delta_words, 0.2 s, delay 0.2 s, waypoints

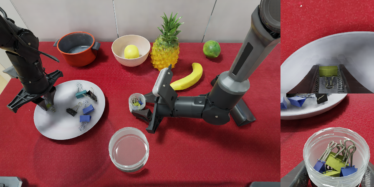R -9 433 268, -84 44 31, 35 1 93, 51. L -301 424 270, -14 99 -9, 43 14 89, 18. Camera 458, -1 81 59, 100 1 0

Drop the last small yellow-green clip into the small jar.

R near 1 tipaway 0 close 5 L right 49 up 57 away 3 tipaway 0 close 6
